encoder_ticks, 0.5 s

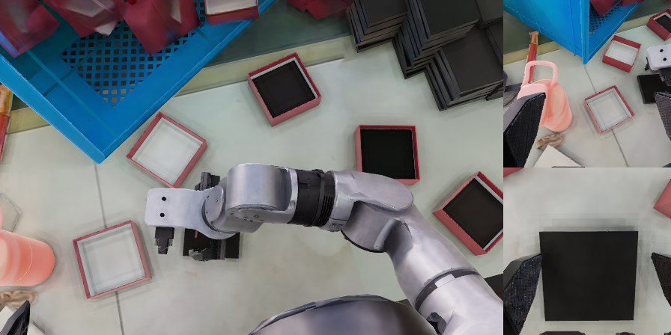R joints -67 -4 51 8 56 85 -8, 228 86 34, 11 35 -93, 96 -29 1, 82. L joints 35 63 101 -37 -58 85 -63, 163 281 265, 76 -30 -58, -35 -94 1, 82. Camera 111 34 714, 26 -6 -96, -23 -97 0
1290,1997,2629,2134,2688,3012,1958,82,2447,2769,3194,1627,1390,3014,1330,82

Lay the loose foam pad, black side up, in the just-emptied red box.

1229,1965,2694,2228,2678,2907,2141,82,2447,2769,3194,1627,1390,3014,1330,82
